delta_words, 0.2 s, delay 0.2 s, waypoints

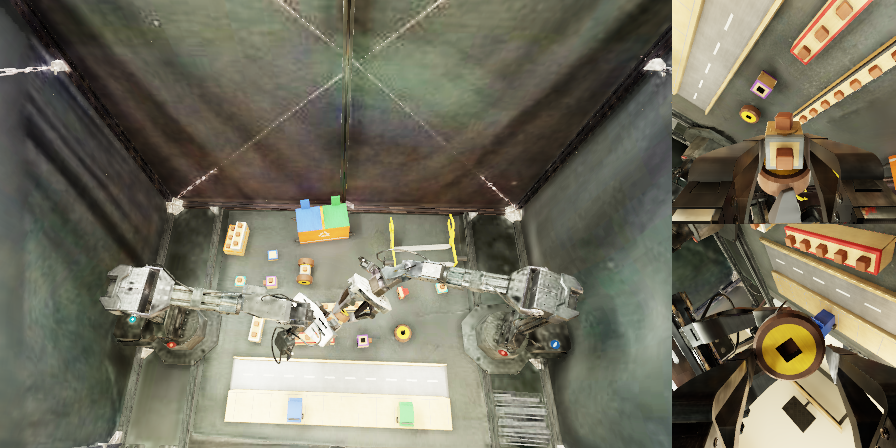R 20 1057 245, -76 52 -39, 63 74 -24, 55. L -7 1073 230, 47 88 7, -59 26 77, 31. Camera 1240, 0 90 44, 100 0 0

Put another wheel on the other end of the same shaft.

R right 35 up 14 away 11 tipleft 1 L right 1 down 4 away 1 tipnear 2 ccw 17 tipleft 4 close 31
